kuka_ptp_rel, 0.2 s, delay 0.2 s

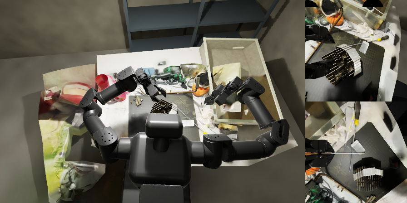R joints -41 -83 36 -105 -11 -32 87, 385 -314 221, 3 31 -95, 60 75 27, 3. L joints -70 40 -64 -106 0 -2 -80, 408 -7 221, -1 -51 -86, -45 77 -45, 47. Camera -190 30 1275, 47 2 -88, 4 -100 0

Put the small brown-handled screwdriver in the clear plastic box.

R: PTP_REL {A1 0.42, A2 -3.40, A3 0.65, A4 3.46, A5 1.64, A6 1.84, A7 -0.12}
R: GRIP(0.0)
L: PTP_REL {A1 1.25, A2 -2.83, A3 -1.05, A4 1.40, A5 2.63, A6 12.06, A7 -0.67}
L: GRIP(48.2)
